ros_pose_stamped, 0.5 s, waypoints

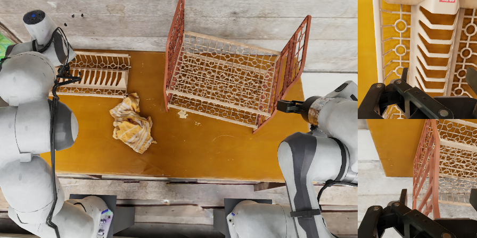R 353 -391 399, 50 -1 -87, 1 100 0, 88. L 604 452 130, 1 6 -100, 100 4 1, 82. Camera 54 -43 1131, 31 1 -95, 3 -100 -1
right_pose: {position: {x: 0.3526, y: -0.3907, z: 0.3987}, orientation: {x: 0.005, y: 0.966, z: -0.002, w: 0.258}}
right_gripper: {position: 0.0884}
left_pose: {position: {x: 0.6044, y: 0.4518, z: 0.1299}, orientation: {x: -0.692, y: -0.722, z: -0.025, w: 0.018}}
left_gripper: {position: 0.0824}

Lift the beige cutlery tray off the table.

left_pose: {position: {x: 0.6165, y: 0.4535, z: 0.1279}, orientation: {x: -0.712, y: -0.702, z: -0.015, w: 0.018}}
left_gripper: {position: 0.0820}
